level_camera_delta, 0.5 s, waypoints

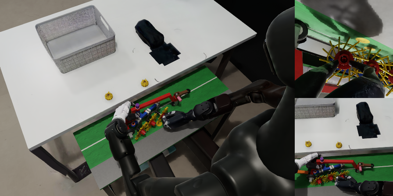R 82 958 517, -60 48 64, -57 31 -76, 18, tips 0 91 166, -1 130 182, -14 93 121, -32 100 124, -51 106 119. L -43 912 519, 67 70 24, -33 0 94, 19, tips -3 104 162, -4 147 168, 12 111 112, 28 109 113, 48 110 110. Camera 882, 0 84 55, 100 0 0

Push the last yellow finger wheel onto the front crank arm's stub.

R490499506496503495482t500500500 L499500500500499500481t500500500i500499500m500500500r500500500l500500500
